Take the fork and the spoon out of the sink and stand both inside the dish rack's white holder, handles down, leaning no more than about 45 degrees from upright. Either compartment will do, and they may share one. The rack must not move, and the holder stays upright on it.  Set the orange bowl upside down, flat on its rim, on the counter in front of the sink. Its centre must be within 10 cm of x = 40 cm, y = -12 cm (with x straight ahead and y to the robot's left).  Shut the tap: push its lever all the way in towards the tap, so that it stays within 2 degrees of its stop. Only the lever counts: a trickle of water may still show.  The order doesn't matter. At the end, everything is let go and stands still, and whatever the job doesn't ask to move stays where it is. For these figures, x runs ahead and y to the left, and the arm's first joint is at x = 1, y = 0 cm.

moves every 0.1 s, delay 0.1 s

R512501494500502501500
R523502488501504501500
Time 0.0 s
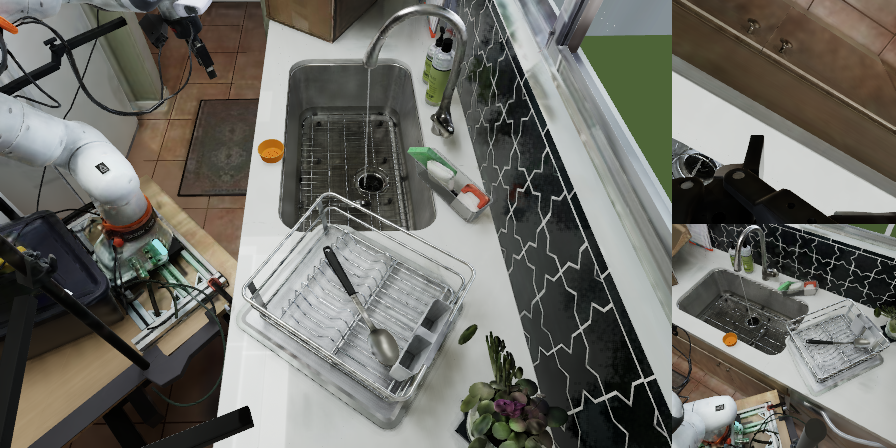C555 R411687506519598494450515586087e342600406

R544504478502507503500
R561506470502508504500
R575507465503509504500
R581508463503510504500
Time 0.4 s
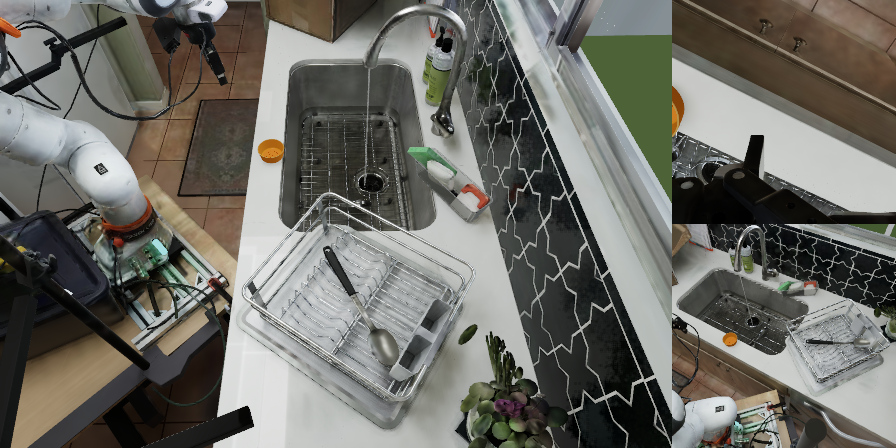C555 R428688496514599495460510591087e345599408

R583509462502510504500
R584508463502510504500
R585506466502510504500
R586505467502510505500
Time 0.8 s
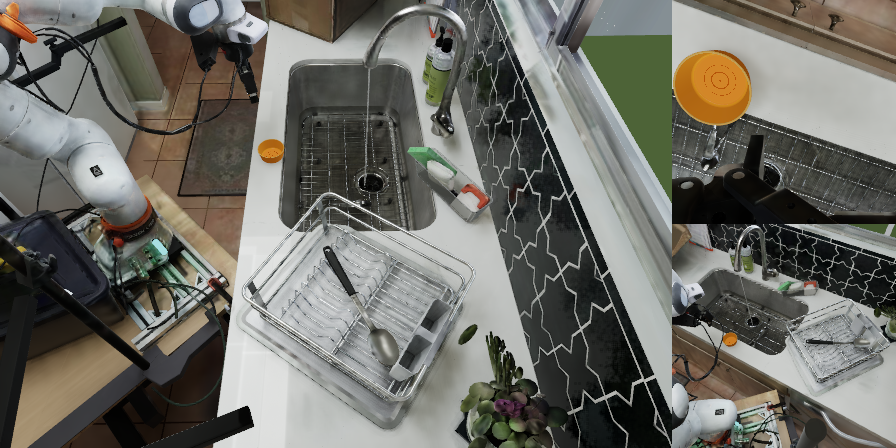C555 R448691485509600496470506595087e353597412

R588506467502510505500
R589506467502510505500
R587506469502510504500
R583506471502509504500
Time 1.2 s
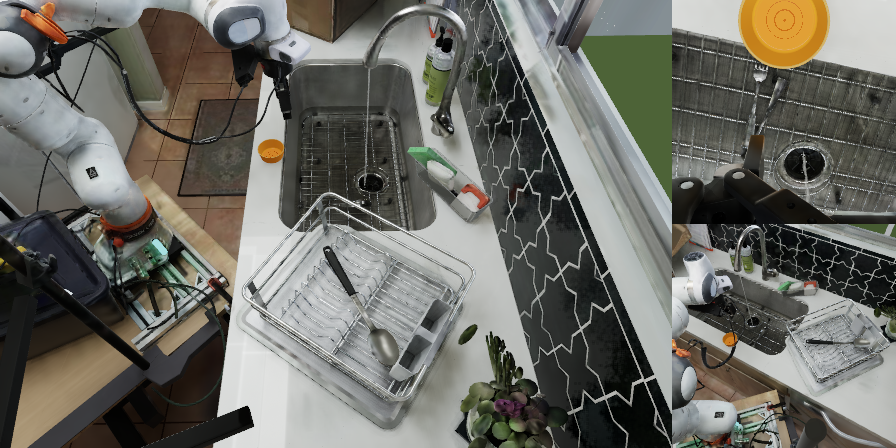C555 R471693472504600498482503598087e366597418

R568505479502507504500
R554503486503505504500
R534500495502503504500
R518497500502501503500
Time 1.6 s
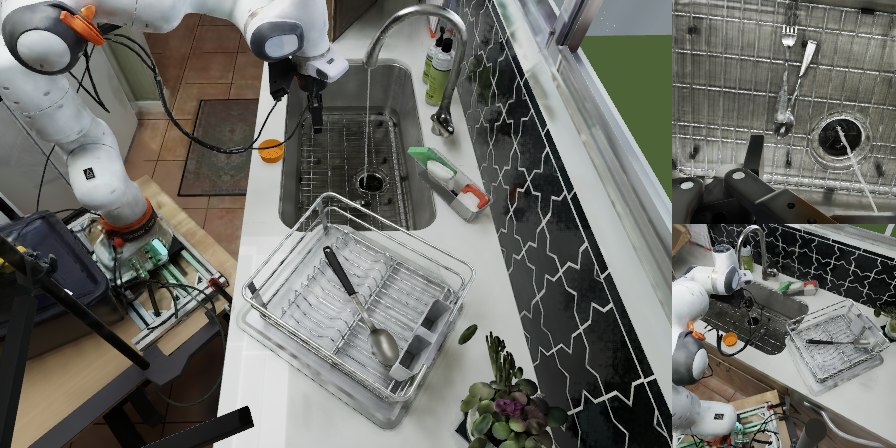C555 R489696465502600499489501599087e378598422

R508495503
R503493503
R501493502
R501494502
